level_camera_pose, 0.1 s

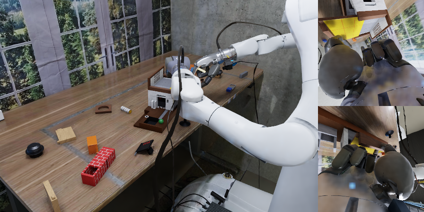R 168 425 968, -26 86 -45, 90 5 -43, 9, tips -63 -151 225, -62 -168 225, -38 -144 129, -10 -143 128, 2 -156 117. L 99 380 938, 1 81 58, -44 -52 73, 67, tips -74 125 224, -73 205 224, -30 148 125, -9 148 127, 6 160 114. Camera 550, 0 48 88, 100 0 0
R542606492474586455590505457009t500500500i500500500m500500500r500500500l500500500 L525595484501581558456448573067t500500500i500500500m500500500r500500500l500500500

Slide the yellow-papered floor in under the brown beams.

R541606492474586455590505456000 L525595484501581558456448573070
